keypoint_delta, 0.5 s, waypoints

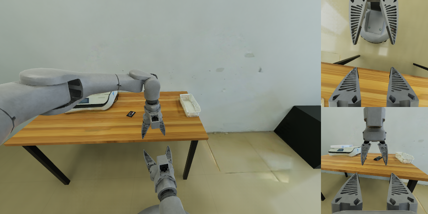R -19 554 377, -19 29 94, 98 0 20, 119. L -39 551 475, 0 100 0, -98 0 -20, 119. Base. Camera 666, 0 58 81, 100 0 0

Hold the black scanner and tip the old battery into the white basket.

R500500500504500501496500499 B515520486
